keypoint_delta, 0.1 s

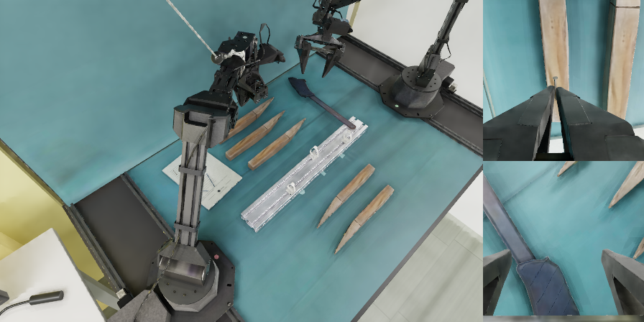R 234 674 803, -17 78 -60, -98 -22 -2, 65. L 5 683 678, -2 100 -3, 65 -1 -76, 0. Camera 792, 0 83 56, 100 0 0

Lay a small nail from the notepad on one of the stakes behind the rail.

R514508501488480469480476489 L506509508498501508503500501
